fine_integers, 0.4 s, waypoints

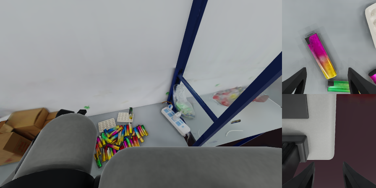R 67 -198 -167, -1 0 -100, 1 -100 0, 38. L 379 437 50, 19 -1 -98, -5 -100 0, 55. Base. Camera 64 62 717, 70 1 -72, 0 -100 0
6662,-19835,-16746,31384,80,-138,3828,37896,43705,4986,31195,-786,3035,5474,0,0,0

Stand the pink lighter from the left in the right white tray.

6662,-19836,-16746,31384,84,-161,3789,37456,44601,3306,31469,-553,1248,4978,-19,-26,0
